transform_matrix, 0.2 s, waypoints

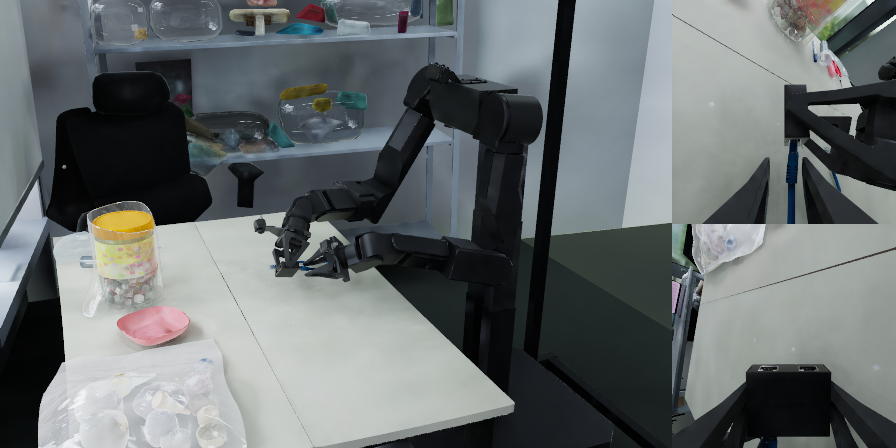R 539 84 67, 43 69 -58, 15 -69 -71, 56. L 487 109 65, 80 -46 -38, -9 -72 68, 25. Camera 993 1686 787, -32 -88 -34, -94 34 0
right matrix: 0.888 0.153 0.433 0.539 -0.217 -0.691 0.690 0.084 0.405 -0.706 -0.581 0.067; gripper: 0.056
left matrix: 0.588 -0.095 0.803 0.487 0.513 -0.724 -0.461 0.109 0.625 0.684 -0.377 0.065; gripper: 0.025

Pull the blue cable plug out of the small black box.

right matrix: 0.889 0.153 0.432 0.539 -0.216 -0.691 0.690 0.084 0.405 -0.706 -0.581 0.067; gripper: 0.044
left matrix: 0.584 -0.096 0.806 0.493 0.517 -0.722 -0.460 0.104 0.626 0.685 -0.373 0.065
